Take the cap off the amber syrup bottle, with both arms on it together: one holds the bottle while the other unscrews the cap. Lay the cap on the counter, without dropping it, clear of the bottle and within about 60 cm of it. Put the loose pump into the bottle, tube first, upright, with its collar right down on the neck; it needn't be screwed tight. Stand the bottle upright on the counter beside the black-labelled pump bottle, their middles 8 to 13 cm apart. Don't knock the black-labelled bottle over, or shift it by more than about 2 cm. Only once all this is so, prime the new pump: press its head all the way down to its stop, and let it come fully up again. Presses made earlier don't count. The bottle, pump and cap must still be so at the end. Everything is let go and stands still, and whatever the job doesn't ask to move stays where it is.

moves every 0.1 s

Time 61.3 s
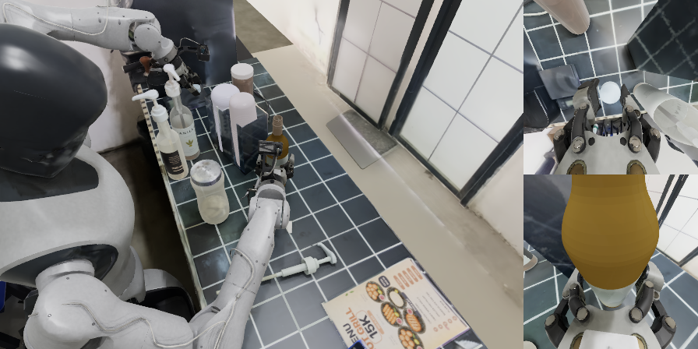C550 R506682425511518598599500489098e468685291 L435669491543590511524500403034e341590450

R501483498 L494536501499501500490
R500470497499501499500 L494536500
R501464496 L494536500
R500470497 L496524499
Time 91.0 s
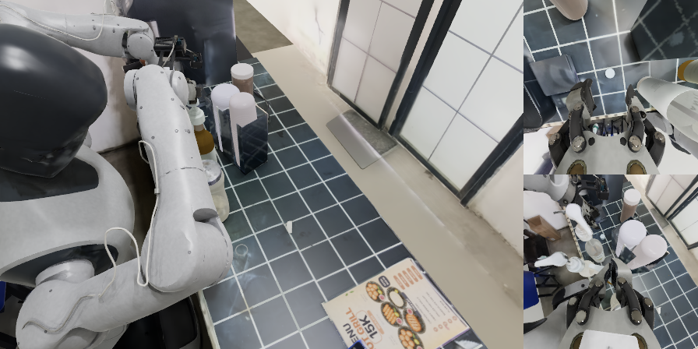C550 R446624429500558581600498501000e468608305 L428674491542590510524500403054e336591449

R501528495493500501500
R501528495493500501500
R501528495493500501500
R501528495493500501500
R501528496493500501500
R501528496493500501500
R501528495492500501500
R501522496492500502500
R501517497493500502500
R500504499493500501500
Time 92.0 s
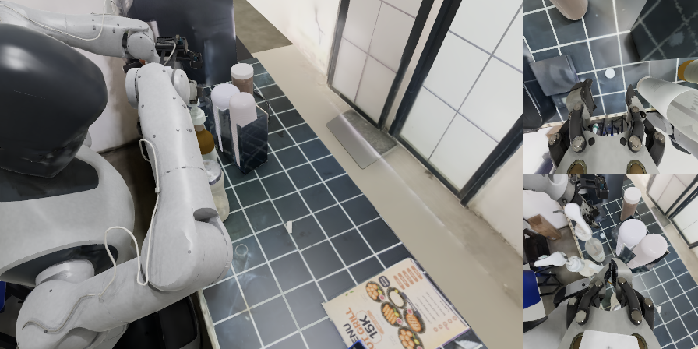C550 R447624428500560580600499501000e467607305 L428674491542590510524500403054e336591449

R499490500494500500500
R500476496497500500500
R501468491
R501465481500501500540
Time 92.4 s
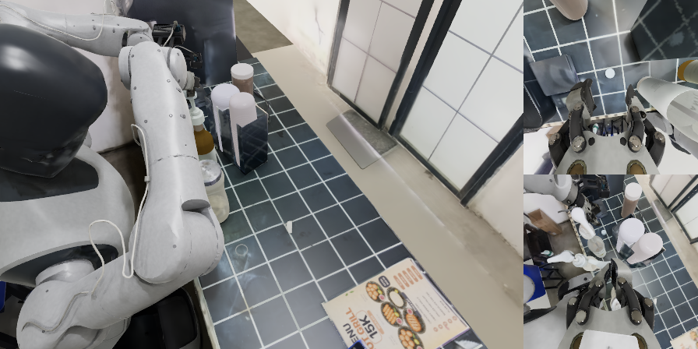C550 R446616426499565576600500501005e464603306 L428674491542590510524500403054e336591449

R500462473501501499540
R501469475501500499540e499495486
R502478482501500500532e500498491
R502490492501500500519
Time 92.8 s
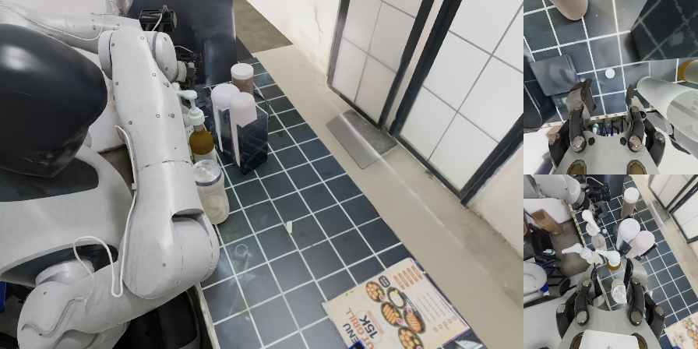C550 R446606417499564577600500501055e463601301 L428674491542590510524500403054e336591449

R503496497500501500509
R501498499
hold
hold
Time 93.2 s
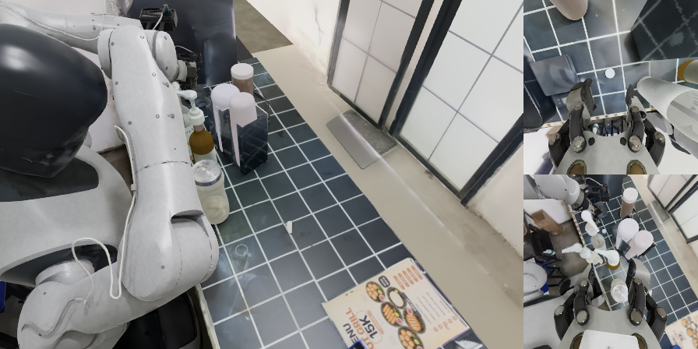C550 R446605417500564577600500501060e463600301 L428674491542590510524500403054e336591449

hold
hold
hold
hold
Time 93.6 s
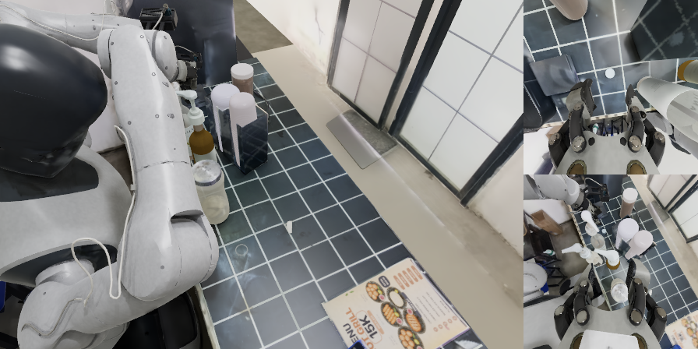C550 R446605417500564577600500501060e463600301 L428674491542590510524500403054e336591449

hold
hold
hold
hold
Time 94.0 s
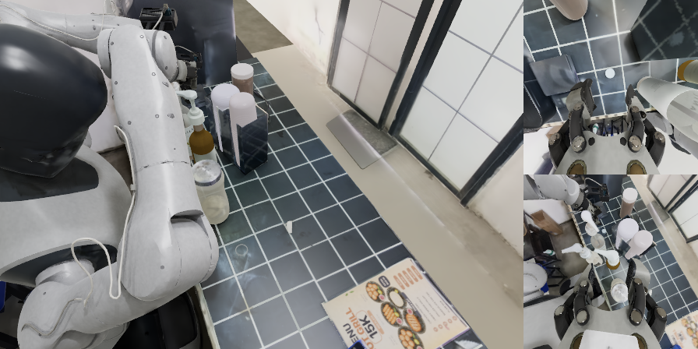C550 R446605417500564577600500501060e463600301 L428674491542590510524500403054e336591449

hold
hold
hold
hold
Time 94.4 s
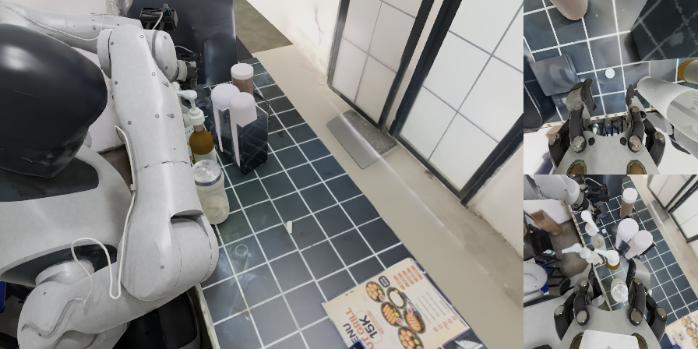C550 R446605417500564577600500501060e463600301 L428674491542590510524500403054e336591449

done
